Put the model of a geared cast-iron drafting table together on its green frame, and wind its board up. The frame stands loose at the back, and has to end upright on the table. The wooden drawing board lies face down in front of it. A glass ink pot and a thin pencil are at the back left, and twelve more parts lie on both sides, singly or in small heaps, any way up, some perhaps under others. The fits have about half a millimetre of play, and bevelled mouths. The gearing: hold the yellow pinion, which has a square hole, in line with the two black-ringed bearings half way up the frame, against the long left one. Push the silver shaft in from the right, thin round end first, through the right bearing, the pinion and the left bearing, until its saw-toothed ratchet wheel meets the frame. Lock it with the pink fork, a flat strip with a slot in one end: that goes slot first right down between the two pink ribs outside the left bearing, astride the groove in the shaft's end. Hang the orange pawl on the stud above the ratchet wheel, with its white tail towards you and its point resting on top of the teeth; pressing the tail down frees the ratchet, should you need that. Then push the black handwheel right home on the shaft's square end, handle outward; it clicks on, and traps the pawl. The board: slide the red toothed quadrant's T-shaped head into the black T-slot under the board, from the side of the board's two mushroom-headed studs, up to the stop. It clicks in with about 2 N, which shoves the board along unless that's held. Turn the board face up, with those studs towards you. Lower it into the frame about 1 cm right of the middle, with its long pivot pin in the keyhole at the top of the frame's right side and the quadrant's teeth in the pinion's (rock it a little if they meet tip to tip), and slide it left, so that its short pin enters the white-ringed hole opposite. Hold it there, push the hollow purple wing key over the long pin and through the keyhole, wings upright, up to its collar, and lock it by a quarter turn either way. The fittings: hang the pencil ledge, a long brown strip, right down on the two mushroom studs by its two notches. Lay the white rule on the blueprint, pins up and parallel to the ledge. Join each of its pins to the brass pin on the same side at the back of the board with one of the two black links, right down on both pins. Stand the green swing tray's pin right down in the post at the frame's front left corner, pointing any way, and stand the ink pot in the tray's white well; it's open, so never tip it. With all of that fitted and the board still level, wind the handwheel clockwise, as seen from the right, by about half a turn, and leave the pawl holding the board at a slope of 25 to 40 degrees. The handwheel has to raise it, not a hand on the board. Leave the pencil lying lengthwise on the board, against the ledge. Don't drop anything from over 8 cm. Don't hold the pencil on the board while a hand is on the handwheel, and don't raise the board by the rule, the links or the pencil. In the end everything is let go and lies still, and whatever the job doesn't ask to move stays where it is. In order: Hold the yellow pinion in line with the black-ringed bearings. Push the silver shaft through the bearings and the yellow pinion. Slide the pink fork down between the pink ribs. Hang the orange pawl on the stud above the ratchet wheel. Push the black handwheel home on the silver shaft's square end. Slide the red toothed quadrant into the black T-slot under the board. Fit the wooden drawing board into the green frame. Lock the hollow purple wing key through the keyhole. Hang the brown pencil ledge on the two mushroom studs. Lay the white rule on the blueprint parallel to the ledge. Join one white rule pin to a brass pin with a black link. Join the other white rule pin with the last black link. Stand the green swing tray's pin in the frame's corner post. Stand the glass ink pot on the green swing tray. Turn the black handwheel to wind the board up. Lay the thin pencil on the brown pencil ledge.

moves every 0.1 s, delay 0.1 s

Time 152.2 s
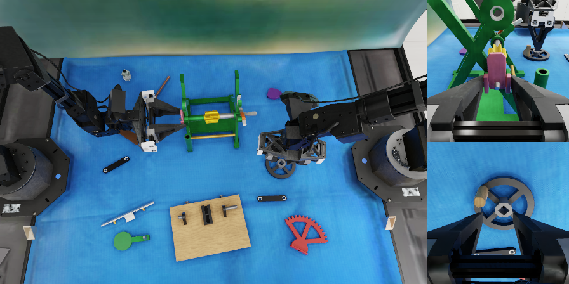C569 R543685310498600501599503486035 L483670334600499508508501400030

R505512499
R506513498
R506513498
R506511498
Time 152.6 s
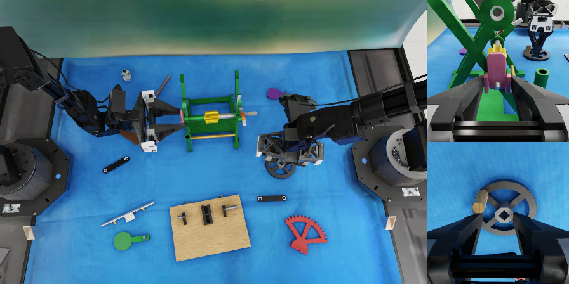C569 R543688310498600501599503486035 L483670334600499508508501400030

R506508498
R507507498
R507507498
R507507498
R507507498
R507507498
R507507498
R507507498
R507507498
R507507498
R507507498
R507507498
R507507498
R507504498
R507501498
R507499498
R507497497
